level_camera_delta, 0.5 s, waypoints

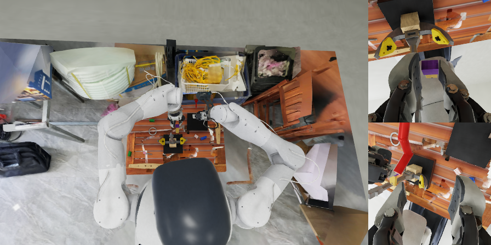R 80 1046 369, -44 86 26, 89 39 23, 55. L -34 1115 343, 10 95 -29, 99 -12 -7, 21. Camera 1325, 0 95 30, 100 0 0

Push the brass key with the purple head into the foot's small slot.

R500500500500500500501 L500574509492496495483
